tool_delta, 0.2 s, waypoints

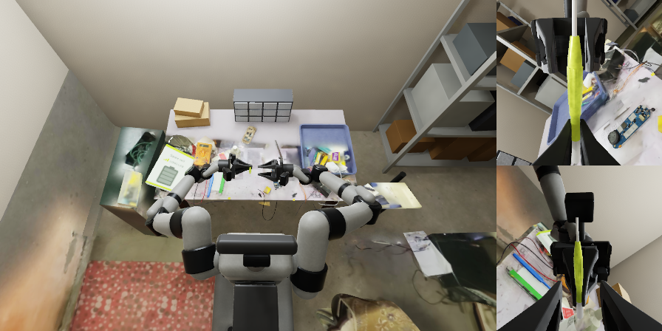R 39 1001 501, -100 0 0, 0 -76 65, 32. L -6 1031 534, 100 3 -3, -4 78 -63, 6. Camera 1205, -1 89 46, 100 1 0

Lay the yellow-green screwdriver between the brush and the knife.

R498503482499499499542 L490506469490496504494
